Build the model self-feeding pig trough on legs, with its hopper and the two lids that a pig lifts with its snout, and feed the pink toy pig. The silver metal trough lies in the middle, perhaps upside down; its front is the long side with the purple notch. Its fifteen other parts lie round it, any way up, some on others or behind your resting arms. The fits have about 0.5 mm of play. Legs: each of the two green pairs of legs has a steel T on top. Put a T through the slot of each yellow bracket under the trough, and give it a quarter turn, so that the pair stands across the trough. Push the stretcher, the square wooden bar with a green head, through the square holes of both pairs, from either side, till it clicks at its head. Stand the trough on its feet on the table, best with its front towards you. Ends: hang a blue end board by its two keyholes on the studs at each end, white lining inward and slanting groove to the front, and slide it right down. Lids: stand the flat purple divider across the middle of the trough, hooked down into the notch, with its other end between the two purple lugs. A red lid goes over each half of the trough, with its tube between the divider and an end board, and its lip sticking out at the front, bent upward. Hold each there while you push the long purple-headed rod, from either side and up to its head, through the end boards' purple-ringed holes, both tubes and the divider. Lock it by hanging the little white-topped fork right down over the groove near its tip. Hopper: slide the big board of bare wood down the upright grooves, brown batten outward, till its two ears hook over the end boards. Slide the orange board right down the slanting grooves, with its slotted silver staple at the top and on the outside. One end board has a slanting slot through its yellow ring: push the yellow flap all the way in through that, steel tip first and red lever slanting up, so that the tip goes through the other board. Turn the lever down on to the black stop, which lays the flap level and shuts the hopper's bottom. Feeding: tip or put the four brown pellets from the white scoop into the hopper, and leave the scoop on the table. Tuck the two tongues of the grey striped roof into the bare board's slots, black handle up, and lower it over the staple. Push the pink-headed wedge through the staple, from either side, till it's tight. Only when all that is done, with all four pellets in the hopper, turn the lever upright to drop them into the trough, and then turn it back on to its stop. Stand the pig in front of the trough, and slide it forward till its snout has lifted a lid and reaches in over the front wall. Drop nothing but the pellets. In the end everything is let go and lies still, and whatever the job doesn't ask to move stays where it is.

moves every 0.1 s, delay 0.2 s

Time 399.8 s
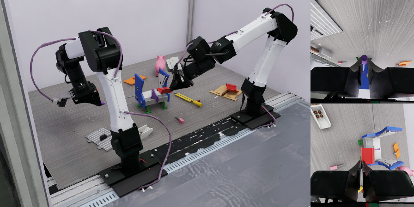C530 R515651537415551513474438574002 L444670534522597510456500590014

R470512499525495513498 L501497502
R465512504516497511498
R468504511507501510498
R475499516503503509498
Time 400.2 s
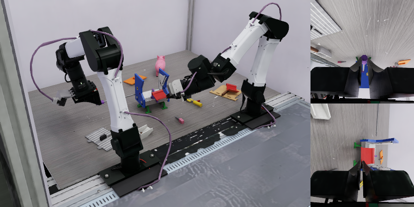C530 R510661535412544518470419551002 L444669535521597512455499589014

R484492513500503508498
R488491506500501507498
R492494500500500505498
R493496499500499504498
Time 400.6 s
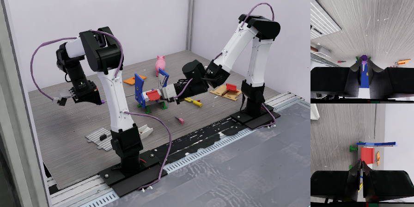C530 R506662539411539521475417549002 L445669535521597512456499590014

R494498500500500503498
R495498500
R496499501
R497499501
